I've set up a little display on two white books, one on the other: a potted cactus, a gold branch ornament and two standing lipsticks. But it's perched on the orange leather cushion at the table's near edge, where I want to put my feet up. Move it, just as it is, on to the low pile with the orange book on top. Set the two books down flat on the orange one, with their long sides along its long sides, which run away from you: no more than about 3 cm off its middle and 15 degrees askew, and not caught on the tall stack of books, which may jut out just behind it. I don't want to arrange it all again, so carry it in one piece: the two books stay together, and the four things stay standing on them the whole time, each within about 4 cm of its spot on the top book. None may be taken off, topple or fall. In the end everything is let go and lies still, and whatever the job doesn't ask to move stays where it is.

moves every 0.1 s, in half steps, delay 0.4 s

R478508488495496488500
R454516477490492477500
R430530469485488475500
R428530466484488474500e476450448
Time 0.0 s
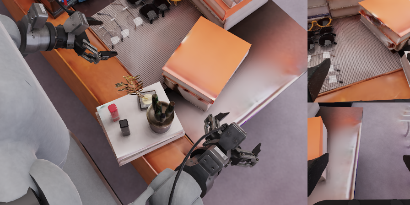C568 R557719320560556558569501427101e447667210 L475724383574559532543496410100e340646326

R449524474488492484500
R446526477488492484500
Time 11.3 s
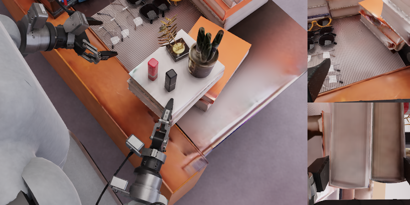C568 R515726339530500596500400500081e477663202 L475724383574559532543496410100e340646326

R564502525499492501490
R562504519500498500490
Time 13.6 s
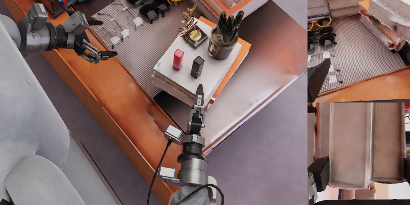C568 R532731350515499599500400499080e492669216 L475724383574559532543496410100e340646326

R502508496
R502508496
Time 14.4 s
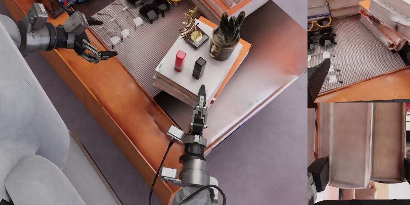C568 R535731349516499599499400499094e492669216 L475724383574559532543496410100e340646326

R493504501
R496502501
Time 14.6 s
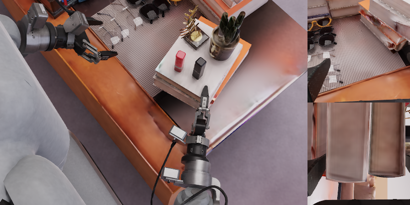C568 R535731349516499599499400499099e492669216 L475724383574559532543496410100e340646326

R489500491
R481498482
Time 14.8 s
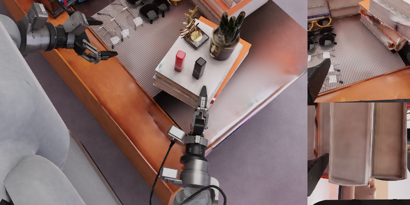C568 R534732350516499599499400500100e492669216 L475724383574559532543496410100e340646326

R463496466
R451494456
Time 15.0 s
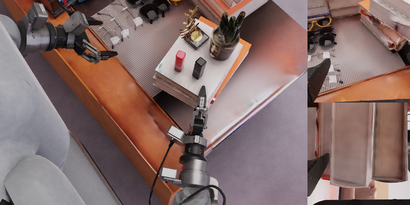C568 R534732350516499599499400500100e492669216 L475724383574559532543496410100e340646326

R442488470
R444478489
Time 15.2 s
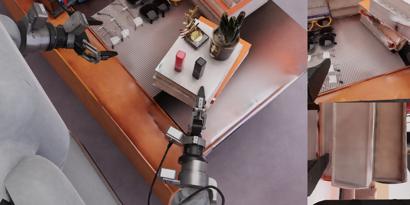C568 R532732348515500599500400500100e491668214 L475724383574559532543496410100e340646326

R451470515
R461470525
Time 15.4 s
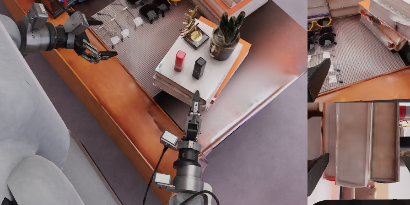C568 R529732345515500599499400500100e490667212 L475724383574559532543496410100e340646326

R482476530
R498484527
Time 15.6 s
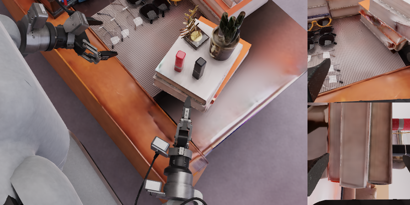C568 R521730343516500599499400500100e487665208 L475724383574559532543496410100e340646326

R510490523
R515490522
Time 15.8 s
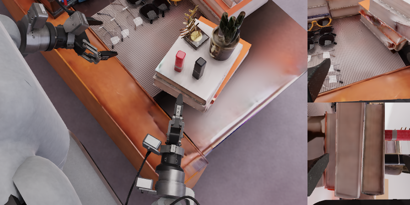C568 R518728345516500599499400500100e485665207 L475724383574559532543496410100e340646326

R516490523
R516490523
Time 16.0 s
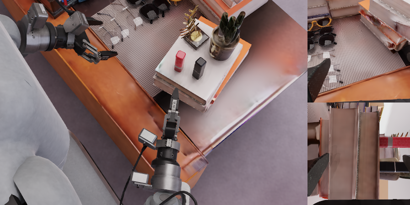C568 R517727347515500599500400500100e485665207 L475724383574559532543496410100e340646326

R518490522
R522488526
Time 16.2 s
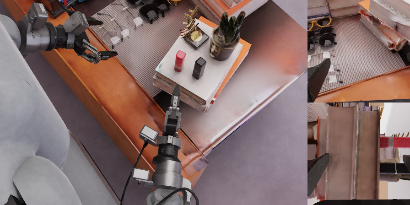C568 R517726349515500599499400500100e485666208 L475724383574559532543496410100e340646326

R525486526
R526484525
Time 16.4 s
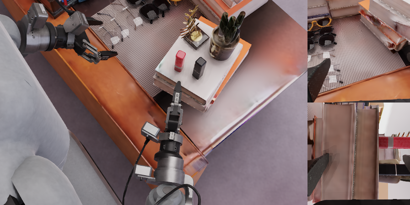C568 R518726351515500599500400500100e486667209 L475724383574559532543496410100e340646326

R526484525
R526484525
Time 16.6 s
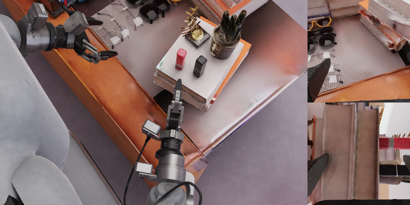C568 R519726353514501599500400501101e486667210 L475724383574559532543496410100e340646326

R526482525
R526482525
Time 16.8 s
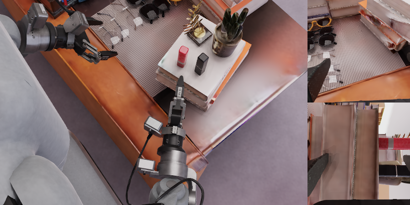C568 R520726355514501599500400501101e487668212 L475724383574559532543496410100e340646326

R526482525
R525482524
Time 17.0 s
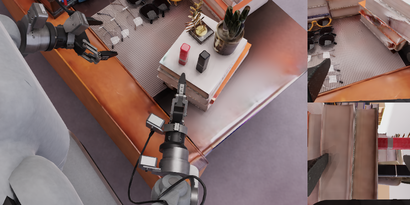C568 R521725356514501599500400501101e487668213 L475724383574559532543496410100e340646326

R513484505
R503486489
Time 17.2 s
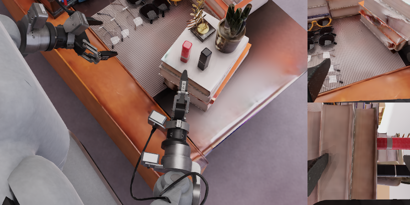C568 R523725358514501599500400501101e488669214 L475724383574559532543496410100e340646326

R494488476
R487496471
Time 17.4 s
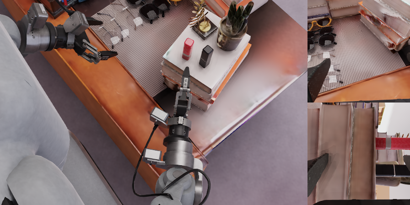C568 R524724360514501599500400501101e488669215 L475724383574559532543496410100e340646326

R485498475
R489496480
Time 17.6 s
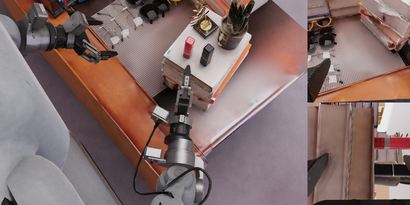C568 R524723360515500599500400500101e488669214 L475724383574559532543496410100e340646326

R492496483
R498496489
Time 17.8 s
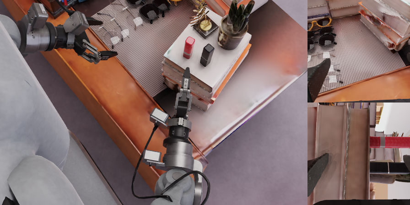C568 R523723357515500599500400500101e488668212 L475724383574559532543496410100e340646326

R497496491
R496496490
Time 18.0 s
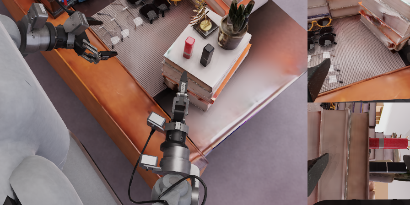C568 R521723355515500599500400500101e487667211 L475724383574559532543496410100e340646326

R496498487
R496496487
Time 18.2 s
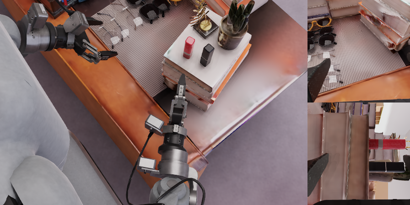C568 R520723353515500599500400500101e487667210 L475724383574559532543496410100e340646326

R497496491
R500496497
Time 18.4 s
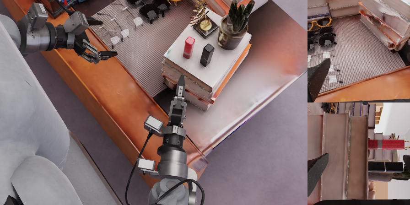C568 R520723353515500599500400500101e486666209 L475724383574559532543496410100e340646326

R503496500
R504496499
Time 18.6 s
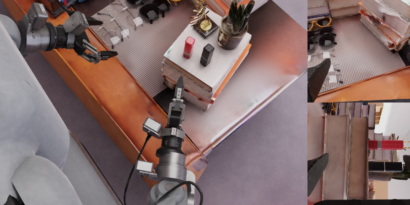C568 R519723351515500599500400500101e486666208 L475724383574559532543496410100e340646326

R504496499
hold
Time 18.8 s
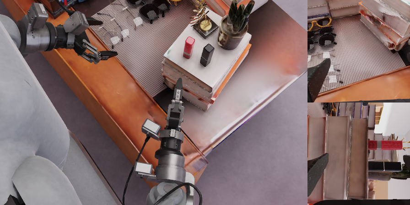C568 R519723351515500599500400500101e486666208 L475724383574559532543496410100e340646326

hold
hold
hold
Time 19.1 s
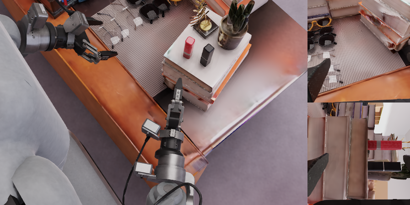C568 R519723351515500599500400500101e486665208 L475724383574559532543496410100e340646326

hold
hold
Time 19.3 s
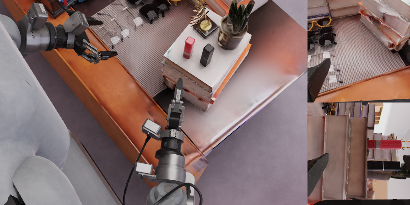C568 R519723351515500599500400500101e486665208 L475724383574559532543496410100e340646326

hold
hold
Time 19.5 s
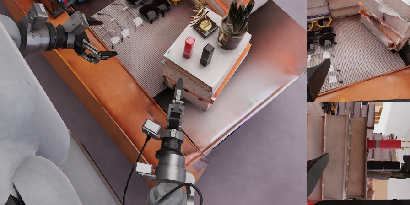C568 R519722351515500599499400500101e486665208 L475724383574559532543496410100e340646326

hold
hold
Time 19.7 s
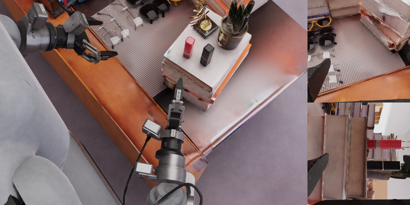C568 R519722351515500599499400500101e486665208 L475724383574559532543496410100e340646326

hold
hold
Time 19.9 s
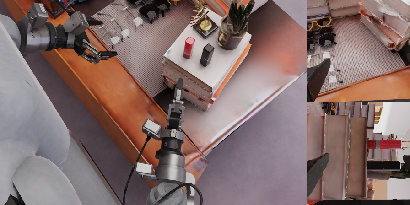C568 R519722351515500599499400500101e486665208 L475724383574559532543496410100e340646326

hold
hold
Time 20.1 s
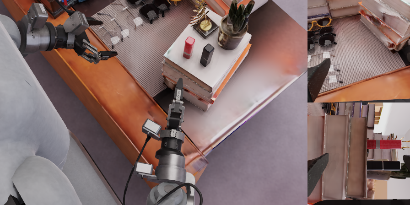C568 R519722351515500599499400500101e486665208 L475724383574559532543496410100e340646326

done
